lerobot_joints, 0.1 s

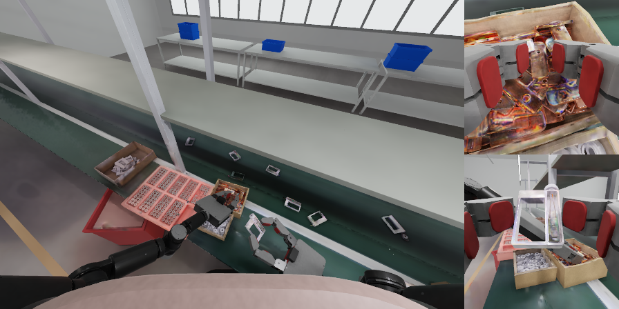R joints -90 98 -161 -28 -159 -119 5, 292 -95 236, 61 78 16, 79 -61 -3, 33. L joints -95 -109 128 -35 110 12 -103, 525 -11 51, 66 -46 -59, -59 -81 -3, 35. Torso joints 204. Base. Camera 80 2 879, 69 -1 -73, 0 -100 1
{"right_j1.pos": -89.5, "right_j2.pos": 97.9, "right_j3.pos": -160.5, "right_j4.pos": -28.3, "right_j5.pos": -159.5, "right_j6.pos": -119.5, "right_j7.pos": 5.3, "right_grip.pos": 31, "left_j1.pos": -94.5, "left_j2.pos": -109.2, "left_j3.pos": 128.0, "left_j4.pos": -35.3, "left_j5.pos": 109.8, "left_j6.pos": 11.9, "left_j7.pos": -103.3, "left_grip.pos": 33, "t1.pos": 203.8, "forward.pos": 0.0, "left.pos": 0.0, "turn_left.pos": 0.0}

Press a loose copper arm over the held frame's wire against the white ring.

{"right_j1.pos": -89.5, "right_j2.pos": 97.9, "right_j3.pos": -160.5, "right_j4.pos": -28.3, "right_j5.pos": -159.5, "right_j6.pos": -119.5, "right_j7.pos": 5.3, "right_grip.pos": 22, "left_j1.pos": -96.0, "left_j2.pos": -107.7, "left_j3.pos": 132.5, "left_j4.pos": -33.5, "left_j5.pos": 109.7, "left_j6.pos": 13.5, "left_j7.pos": -108.9, "left_grip.pos": 32, "t1.pos": 203.8, "forward.pos": 0.0, "left.pos": 0.0, "turn_left.pos": 0.0}
